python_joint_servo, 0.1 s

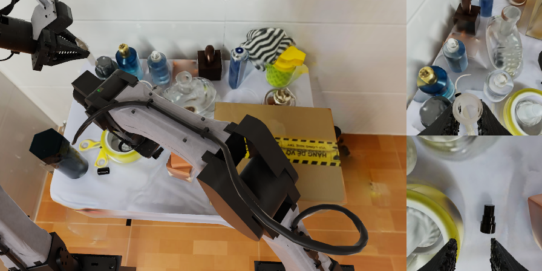R joints 55 128 110 -68 10 87, 283 104 68, 18 -4 -98, -54 -84 -7, 30. L joints 15 114 109 -76 50 82, 422 231 216, 29 -72 -63, -94 -34 -4, 17. Camera 15 -42 678, 43 3 -90, 4 -100 -1
right.servo_j([0.958, 2.233, 1.924, -1.180, 0.171, 1.518])
right.gripper.move(0.030)
left.servo_j([0.264, 1.987, 1.902, -1.328, 0.875, 1.423])
left.gripper.move(0.017)

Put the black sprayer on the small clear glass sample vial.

right.servo_j([0.919, 2.301, 2.001, -1.276, 0.092, 1.578])
left.servo_j([0.271, 1.958, 1.918, -1.332, 0.872, 1.408])
left.gripper.move(0.003)
